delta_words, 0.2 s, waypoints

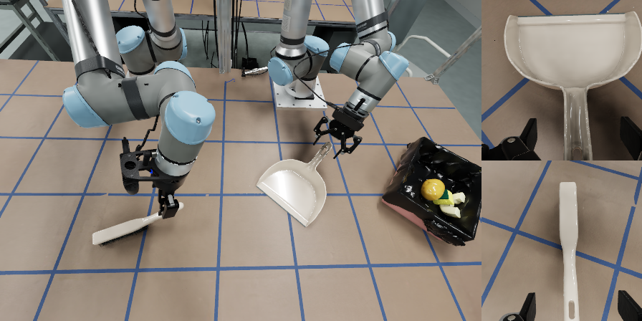R -186 525 178, -39 91 -16, -37 0 93, 79. L 332 583 388, -30 89 -34, -74 0 67, 79. Camera 705, 5 86 50, 100 -6 0

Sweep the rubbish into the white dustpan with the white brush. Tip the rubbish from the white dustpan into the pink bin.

R up 1 tipaway 0 open 1 L right 14 up 58 away 16 tipaway 0 close 1
